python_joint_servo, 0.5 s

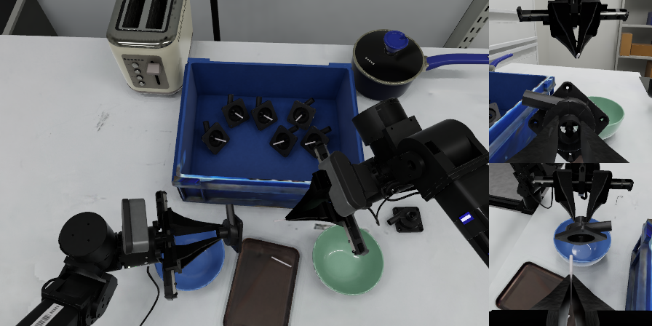R joints 28 91 93 -74 -51 -69, 231 -37 216, -23 79 -57, 96 26 -3, 1. L joints -15 60 18 40 61 2, 211 85 179, 21 -98 -2, -98 -21 2, 17. Camera 41 32 776, 44 1 -90, 3 -100 0
right.servo_j([0.494, 1.591, 1.625, -1.292, -0.893, -1.202])
right.gripper.move(0.001)
left.servo_j([-0.254, 1.050, 0.315, 0.699, 1.073, 0.032])
left.gripper.move(0.017)

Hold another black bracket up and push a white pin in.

right.servo_j([0.494, 1.589, 1.638, -1.292, -0.913, -1.209])
right.gripper.move(0.000)
left.servo_j([-0.411, 1.243, 0.231, 1.244, 0.886, -0.162])
left.gripper.move(0.000)
